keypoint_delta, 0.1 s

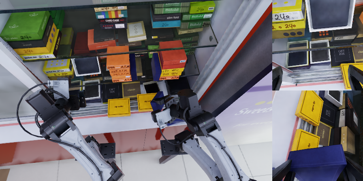R 97 681 303, -65 60 46, -24 -74 63, 68. L -280 582 326, -5 53 85, 100 2 5, 97. Camera 896, -1 87 50, 100 1 0

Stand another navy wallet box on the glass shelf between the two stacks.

R489479502452445523470436476 L500500500504500501495500500
